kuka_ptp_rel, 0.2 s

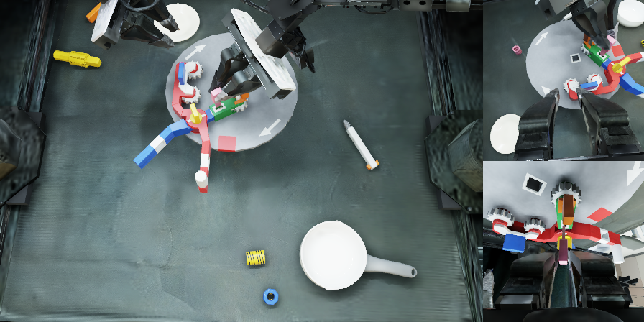R joints -21 7 15 48 46 104, 54 22 182, -33 62 -71, -88 -48 -1, 9. L joints 39 -12 32 -49 46 76, 149 101 203, -13 -73 -67, -98 17 0, 21. Camera -263 -23 776, 33 1 -95, 2 -100 0

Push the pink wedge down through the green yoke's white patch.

R: PTP_REL {A1 0.25, A2 0.29, A3 -0.04, A4 -0.43, A5 -0.11, A6 0.23}
R: GRIP(0.0)
L: GRIP(20.2)
